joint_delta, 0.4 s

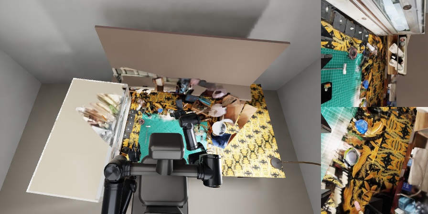R joints -11 0 15 -111 -3 87 0, 476 -109 138, 53 16 -84, 27 -96 -1, 84. L joints 66 5 -6 -124 0 -12 7, 198 203 142, 93 0 -37, 0 -100 0, 20. Camera -46 25 1405, 41 0 -91, 3 -100 1

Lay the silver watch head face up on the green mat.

R403502524708353436372494 L500500500500500500500501
